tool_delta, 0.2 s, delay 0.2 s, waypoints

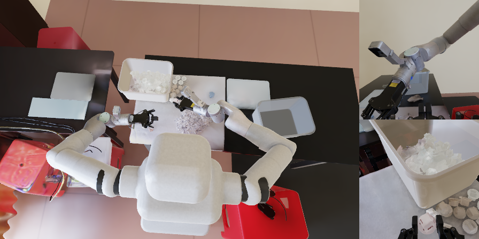R 5 1123 462, -72 52 46, 55 1 84, 28. L -100 1041 336, 96 -26 -4, -5 0 -100, 2. Camera 1219, 1 95 30, 100 -2 0

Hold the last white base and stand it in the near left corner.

R516440491520504487484 L499499500500500500498
